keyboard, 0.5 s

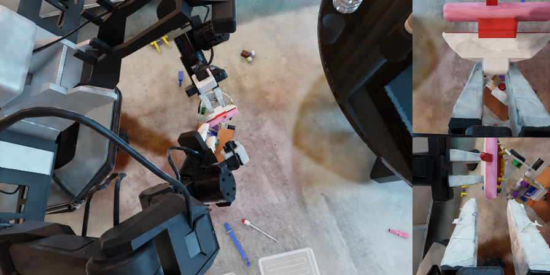R 5 614 226, 28 48 83, 42 72 -55, 27. L 28 663 315, 43 61 -66, -89 20 -40, 24. Camera 987, 0 94 33, 100 0 0

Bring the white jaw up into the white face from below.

R> d9 f17 w28 L> x24
